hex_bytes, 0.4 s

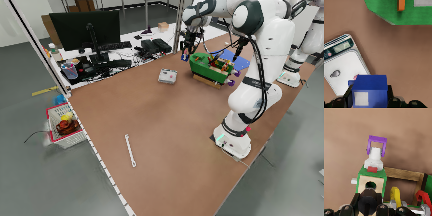R 653 542 1105, 0 100 0, -43 0 -90, 28. L 221 522 1042, -7 99 -9, 82 0 -58, 48. Camera 752, 5 74 67, 100 -7 0

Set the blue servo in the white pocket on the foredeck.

8037FD7FD8027F980CFF19FE93C7E3800800800E72
